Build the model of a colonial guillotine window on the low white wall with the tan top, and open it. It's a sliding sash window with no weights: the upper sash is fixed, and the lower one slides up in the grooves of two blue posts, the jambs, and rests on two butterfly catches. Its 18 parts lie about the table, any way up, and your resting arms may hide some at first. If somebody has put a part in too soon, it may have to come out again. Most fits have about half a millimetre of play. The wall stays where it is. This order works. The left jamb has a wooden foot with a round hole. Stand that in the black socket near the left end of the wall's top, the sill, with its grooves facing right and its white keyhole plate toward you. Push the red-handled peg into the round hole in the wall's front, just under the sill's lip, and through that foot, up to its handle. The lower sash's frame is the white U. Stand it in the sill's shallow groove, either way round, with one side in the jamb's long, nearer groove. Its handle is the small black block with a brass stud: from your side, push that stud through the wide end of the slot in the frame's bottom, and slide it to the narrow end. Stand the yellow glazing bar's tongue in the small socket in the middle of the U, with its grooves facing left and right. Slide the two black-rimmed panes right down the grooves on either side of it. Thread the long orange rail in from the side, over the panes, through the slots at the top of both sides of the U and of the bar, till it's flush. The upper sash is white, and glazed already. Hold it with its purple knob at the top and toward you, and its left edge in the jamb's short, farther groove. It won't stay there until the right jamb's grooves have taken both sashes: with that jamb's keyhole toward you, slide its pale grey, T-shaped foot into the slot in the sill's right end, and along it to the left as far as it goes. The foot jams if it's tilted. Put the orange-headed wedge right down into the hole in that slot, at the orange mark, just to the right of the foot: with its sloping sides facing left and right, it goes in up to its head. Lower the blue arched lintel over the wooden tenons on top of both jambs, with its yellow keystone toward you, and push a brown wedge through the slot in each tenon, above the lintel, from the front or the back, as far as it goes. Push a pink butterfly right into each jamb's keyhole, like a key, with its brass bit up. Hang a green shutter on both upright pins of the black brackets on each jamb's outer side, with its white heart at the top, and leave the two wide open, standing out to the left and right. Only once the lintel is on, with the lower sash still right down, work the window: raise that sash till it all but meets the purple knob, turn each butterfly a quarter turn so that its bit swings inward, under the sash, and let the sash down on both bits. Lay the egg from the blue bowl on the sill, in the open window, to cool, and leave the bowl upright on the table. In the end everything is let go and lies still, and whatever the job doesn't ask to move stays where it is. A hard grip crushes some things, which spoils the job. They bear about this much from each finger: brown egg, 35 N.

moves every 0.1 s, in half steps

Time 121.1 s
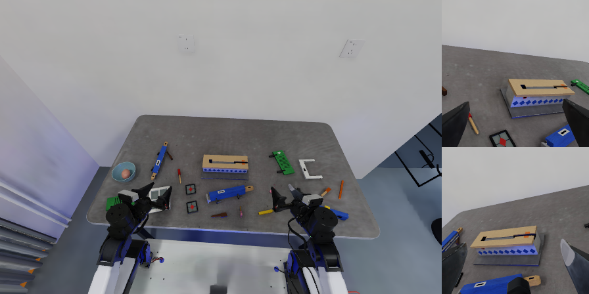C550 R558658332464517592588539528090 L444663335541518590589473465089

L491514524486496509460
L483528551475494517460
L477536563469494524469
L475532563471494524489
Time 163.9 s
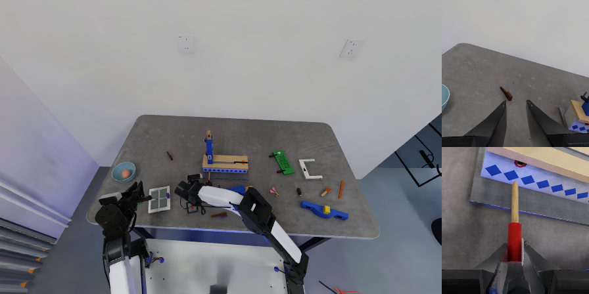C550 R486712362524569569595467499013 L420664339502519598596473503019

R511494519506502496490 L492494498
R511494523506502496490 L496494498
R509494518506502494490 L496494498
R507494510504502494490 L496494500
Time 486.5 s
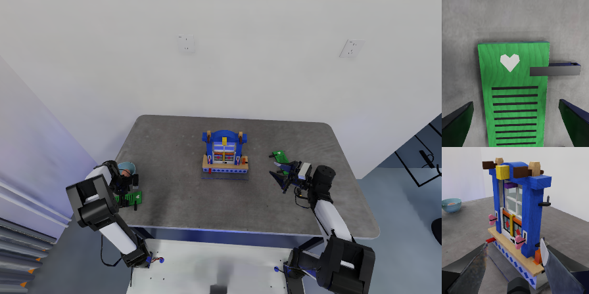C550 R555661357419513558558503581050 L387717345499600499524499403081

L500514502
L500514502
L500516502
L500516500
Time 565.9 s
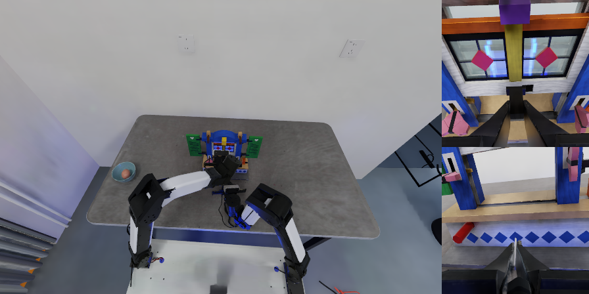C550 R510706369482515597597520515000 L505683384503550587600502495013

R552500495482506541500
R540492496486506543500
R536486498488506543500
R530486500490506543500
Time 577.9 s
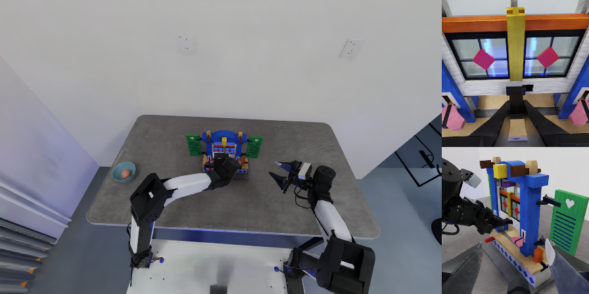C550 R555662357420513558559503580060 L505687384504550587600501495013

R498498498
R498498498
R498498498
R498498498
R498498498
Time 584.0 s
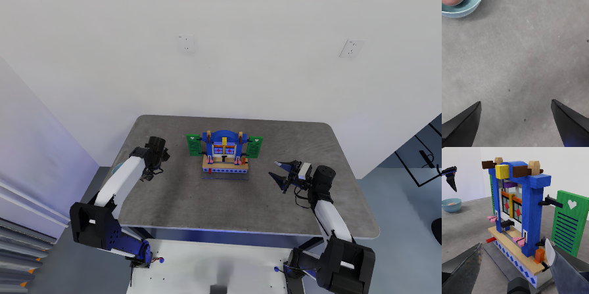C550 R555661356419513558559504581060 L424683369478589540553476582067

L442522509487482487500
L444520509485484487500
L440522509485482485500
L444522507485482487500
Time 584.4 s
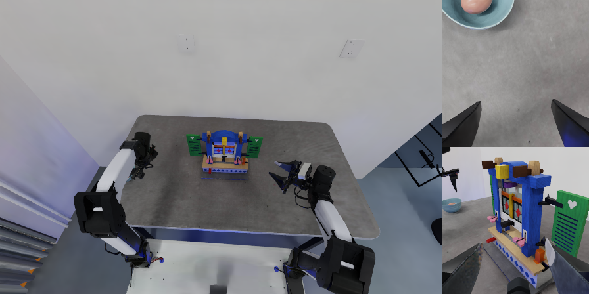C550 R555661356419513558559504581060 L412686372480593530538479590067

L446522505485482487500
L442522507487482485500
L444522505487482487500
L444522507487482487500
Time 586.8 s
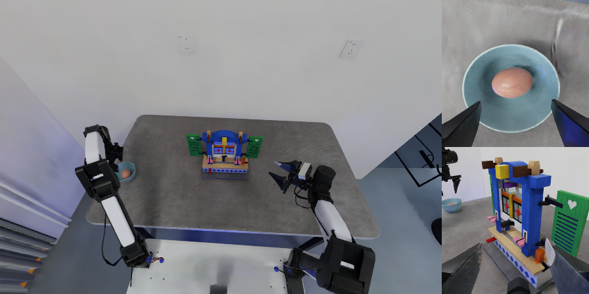C550 R555661356419513558559504581060 L373698380498600502491498600067

L508504496
L506504496
L504502498
hold
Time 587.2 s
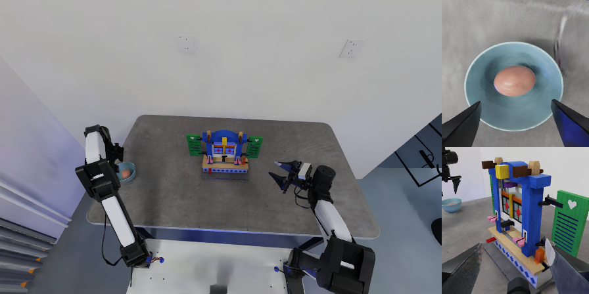C550 R555661356419513558559504581060 L373699379499600501491499600067

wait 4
L502516500500494498500
L502532502500486498500
L500538504502486500500
L500538506504490502500
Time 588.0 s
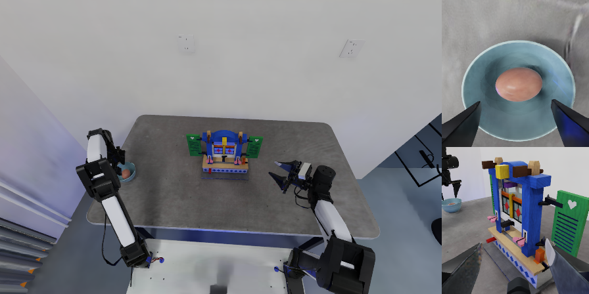C550 R555661356419513558559504581060 L374705378501600499484501599067

L498536506504494502500
L496530508
L496518508
L496516506
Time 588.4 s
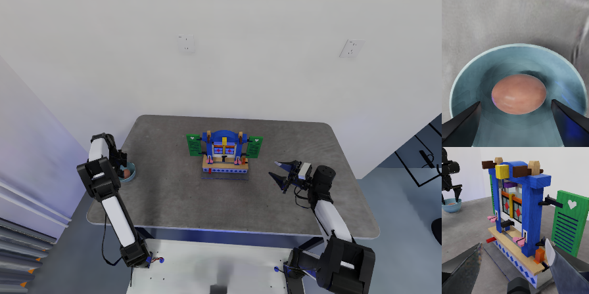C550 R555661356419513558559504581060 L374711379501600500483500598067

L498518504
L498518504
L498516504
L496510504
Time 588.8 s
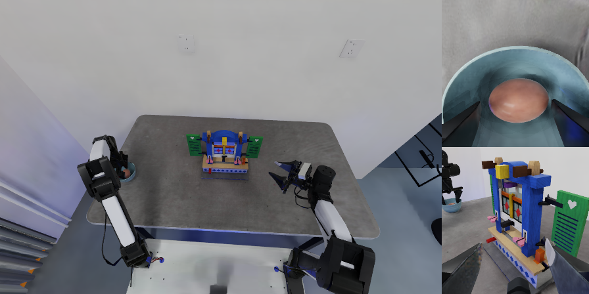C550 R555661356419513558559504581060 L374714379501600500482500598067

L496510502
L498512502
L498514502
L498512504
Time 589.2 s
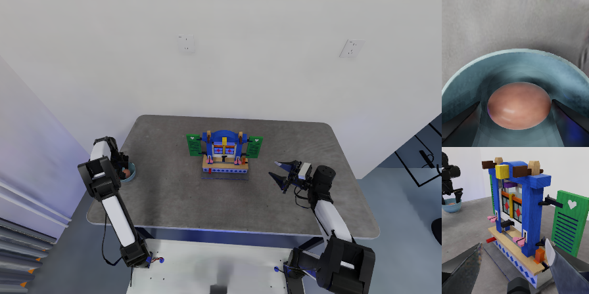C550 R555661356419513558559504581060 L374716379501600500482500598067

L496506504
L498500502
L498498502500500502494
L498500502500500502494
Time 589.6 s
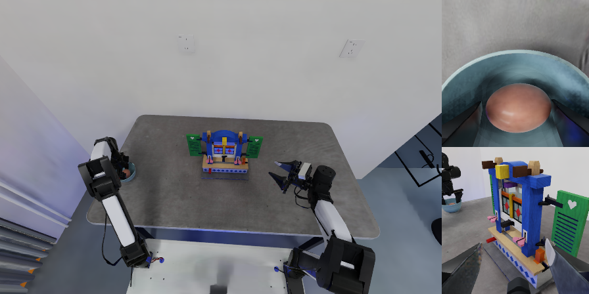C550 R555661356419513558559504581060 L374717379501600500482500598064

L498498502500500502488
L496498500500500502489
L496500500500500502493
L496500500500500500494
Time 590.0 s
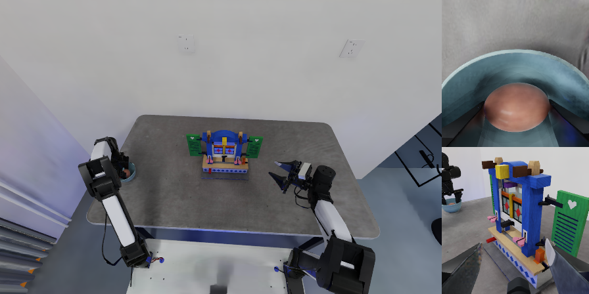C550 R555661356419513558559504581060 L374717379500600501483499598058

L498500500500500500494
L500500498500500500504
hold
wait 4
L500482498
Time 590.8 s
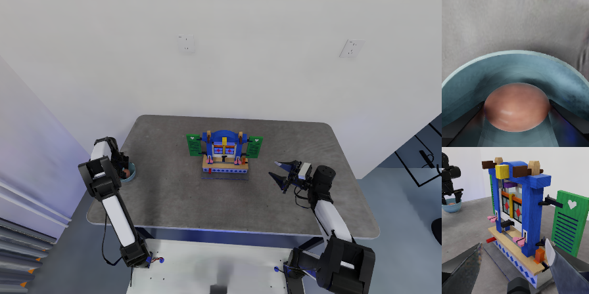C550 R555661356419513558559504581060 L374717379500600501482499598058

L500466500
L500454500
L500450500
L502452500
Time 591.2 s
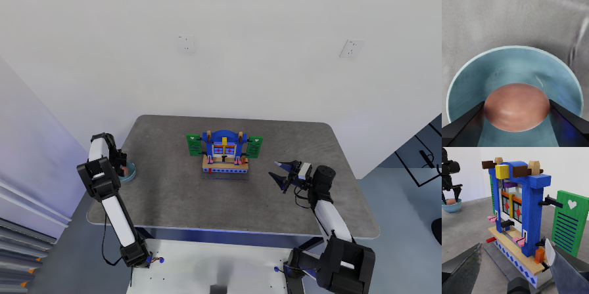C550 R555661356419513558559504581060 L374710379500600501482499598058

L502452500
L528448491506508508500
L555442479513516515500
L575432480519526521500
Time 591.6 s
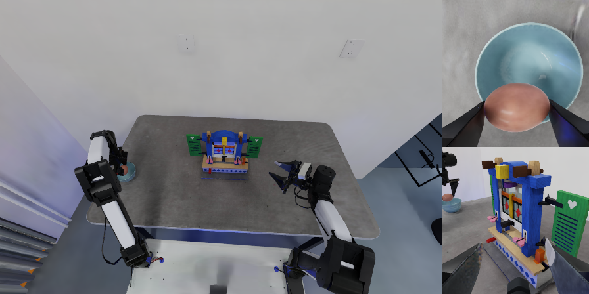C550 R555661356419513558559504581060 L381700375495600504488495599058

L579430484523530525500
L577434480523530527500
L579436478525528527500
L575452486523526525500
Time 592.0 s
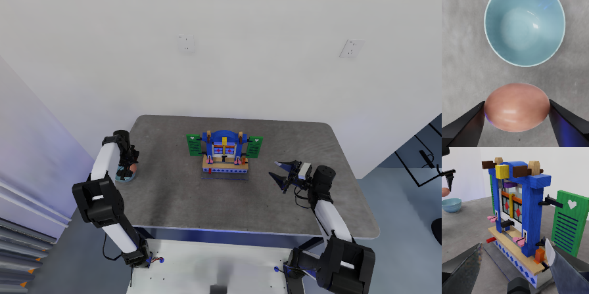C550 R555661356419513558559504581060 L397688369482596520508481598058

L570468492521526523500
L548482499517518517500
L548488501517518519500
L560492501521520521500
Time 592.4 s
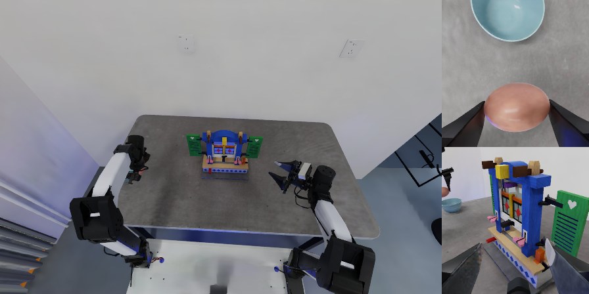C550 R555661356419513558559504581060 L408686367474591532525475593058

L552492503519516517500
L550492505521516517500
L560494503521518519500
L552492503519516515500
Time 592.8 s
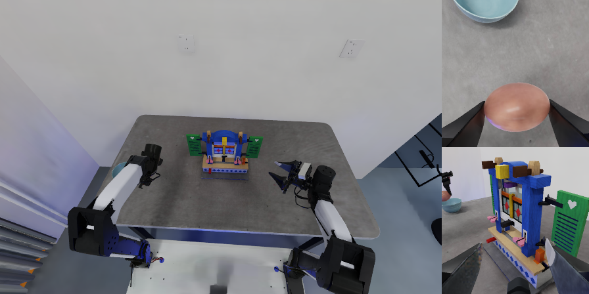C550 R555661356419513558559504581060 L420687365470585543540470587058

L550490505521516515500
L560492501523520519500
L554492503519516515500
L552490503519514515500
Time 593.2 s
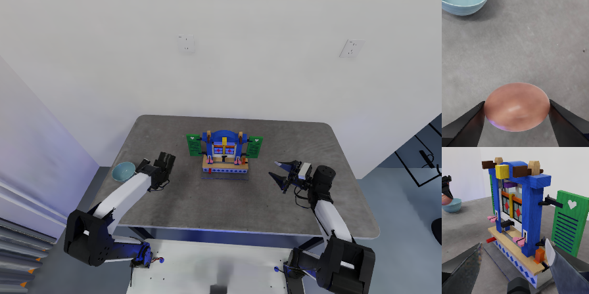C550 R555661356419513558559504581060 L430688364467577555553467578058

L562492501523518519500
L554492501519516515500
L554490503521516513500
L564490501523518517500
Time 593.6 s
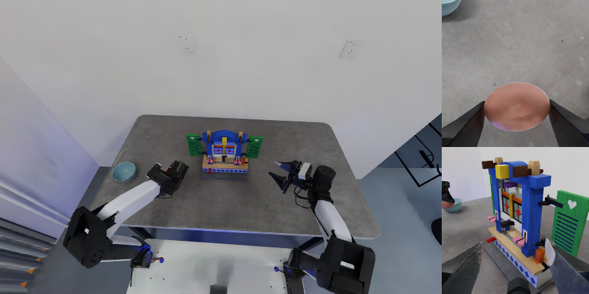C550 R555661356419513558559504581060 L439689363466568565564466569058

L556492499519516513500
L554490499519516515500
L564490499521520519500
L556492499517516515500
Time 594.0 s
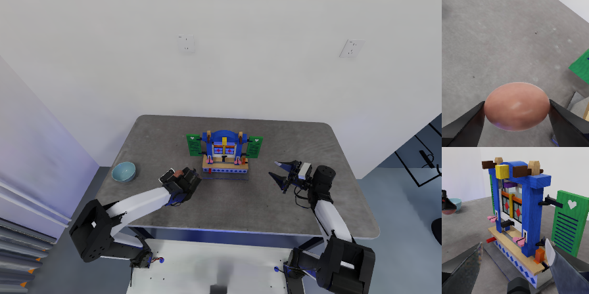C550 R555661356419513558559504581060 L453690362469557576577468555058

L556490499519516513500
L566492497521520517500
L558492497517518513500
L558490497519516515500
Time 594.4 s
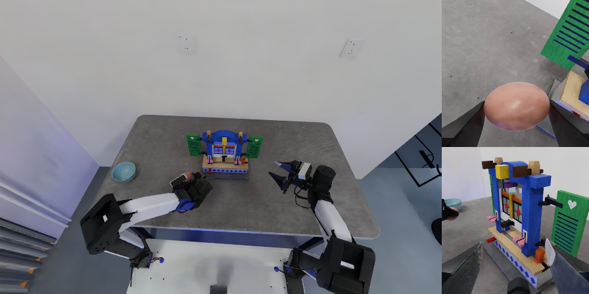C550 R555661356419513558559504581060 L462690361473548584585471544058

L566492497521520517500
L558494497517518513500
L558492505517516513500
L569496510519518517500
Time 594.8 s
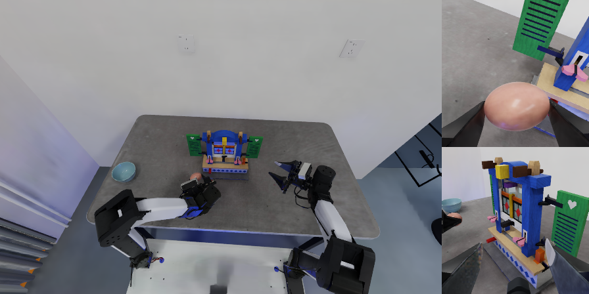C550 R555661356419513558559504581060 L474691360479536591593478530058

L563498509517518513500
L559496523517518511500
L564500535517518513500
L568504538517520515500
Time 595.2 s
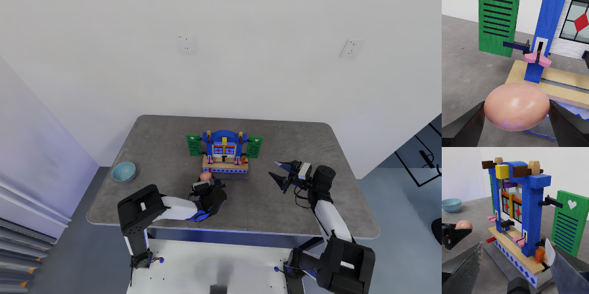C550 R555661356419513558559504581060 L485694364487526596597486518058

L570500540517520513500
L566500541517520513500
L560500537515520511500
L548496528510516507500
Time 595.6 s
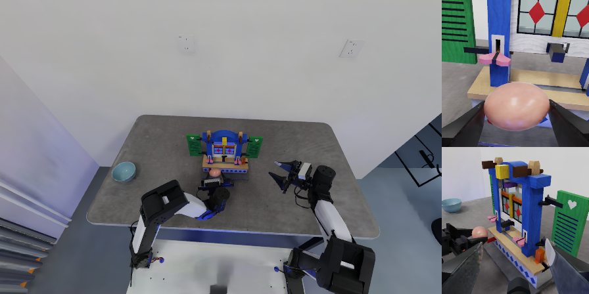C550 R555661356419513558559504581060 L496697371495517598600494507058

L539496522510514505500
L535496518508512506500
L531498514508510506500
L527496513508510504500
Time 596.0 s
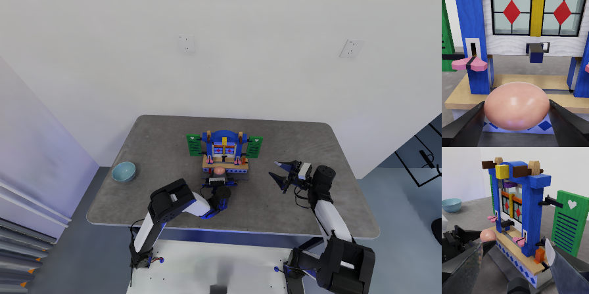C550 R555661356419513558559504581060 L500698375499513599600498501058

L523496511506510502500
L522494509506508502500
L522494509506508500500
L522498509506508502500
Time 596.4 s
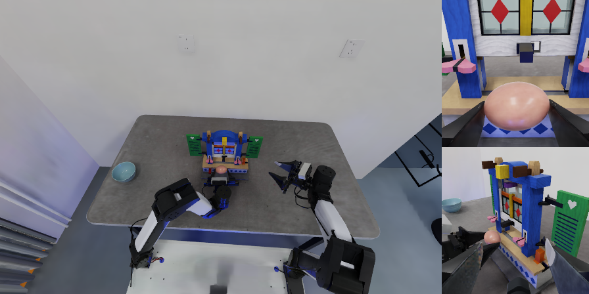C550 R555661356419513558559504581060 L502699376500511599600500500058

L520496507504508502500
L514494503504506500500
L510492501502506498500
L508494500
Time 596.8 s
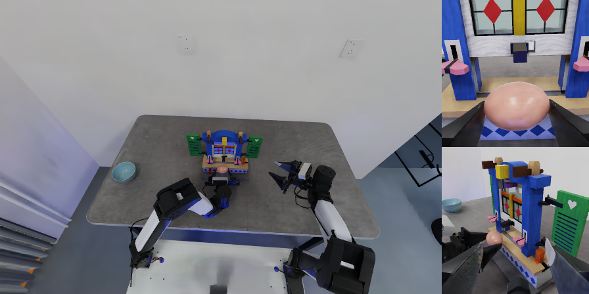C550 R555661356419513558559504581060 L504699377502510599600502498058

L510494499
L510492499
L508492500
L506494500
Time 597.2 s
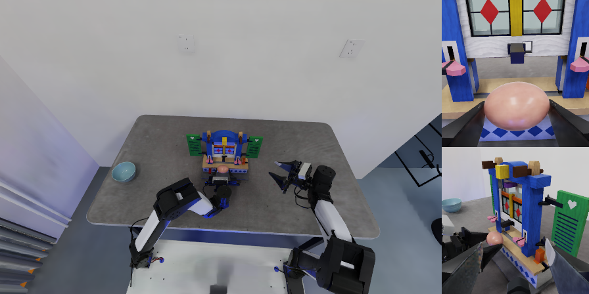C550 R555661356419513558559504581060 L504699377503510599600501496058

L504496500
hold
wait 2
L501502514
L501504528
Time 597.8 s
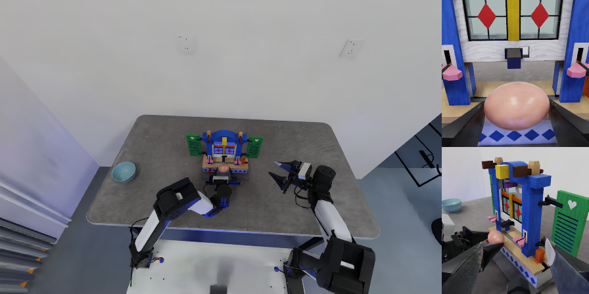C550 R555661356419513558559504581060 L505697379504509600600500496058

L500508538
L498512540
L500512536
L500510532
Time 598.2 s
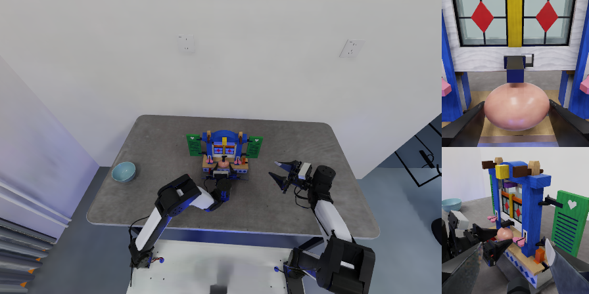C550 R555661356419513558559504581060 L505698386504508600600500496058

L499510524
L499510520
L499510518
L499510518
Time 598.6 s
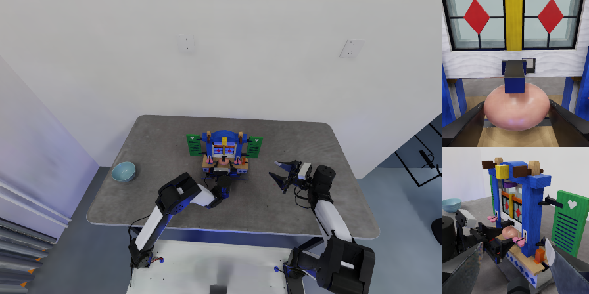C550 R555661356419513558559504581060 L506698390504508600600500496058

L499510516
L497510512
L496514508
L498518508
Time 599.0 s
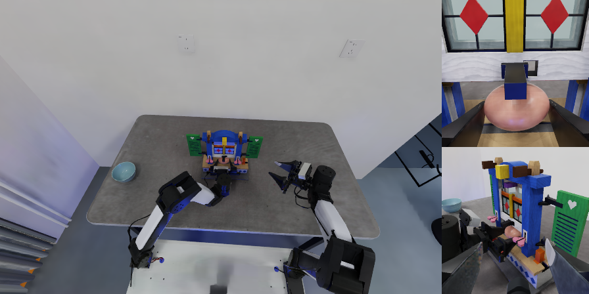C550 R555661356419513558559504581060 L506699392504509600600500496058

L498516506
L498510504
L496506502
L496506502
L498506502
L498506502
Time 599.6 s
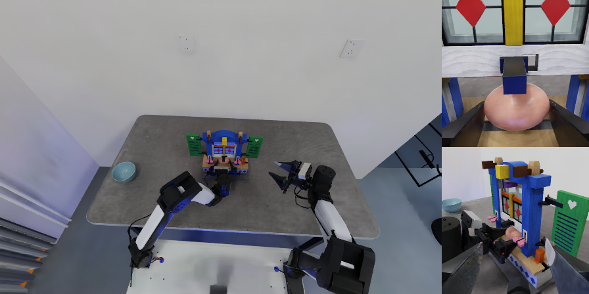C550 R555661356419513558559504581060 L506700392504509599600500496058

L498506502
L498504500
hold
hold
